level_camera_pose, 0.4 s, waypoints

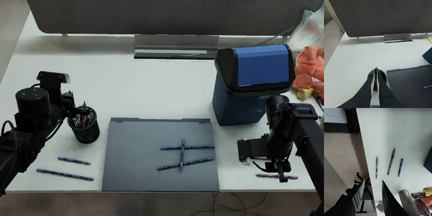R 339 741 332, 17 99 -1, 6 0 100, 38. L -238 625 469, 13 45 88, 99 -2 -14, 7. Camera 856, 2 82 57, 100 -3 0
R585685333517599499506500600038 L440656367513545588599498486007

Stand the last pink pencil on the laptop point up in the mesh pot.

R585685333518598498506501600038 L441671368513544589599498486000
